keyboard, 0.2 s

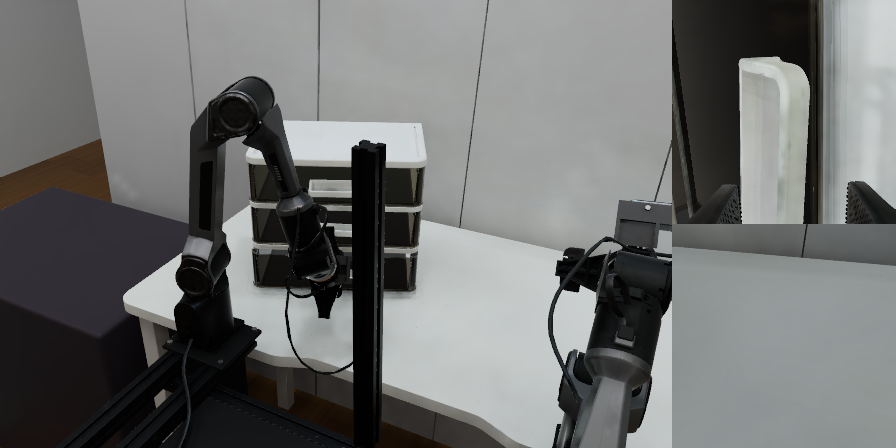R 378 448 685, 38 49 79, 92 -7 -39, 99. L -10 649 990, 9 63 77, -5 78 -63, 37. Camera 726, 0 48 88, 100 0 0

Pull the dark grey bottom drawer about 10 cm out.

L> d1 f4 w4 x1
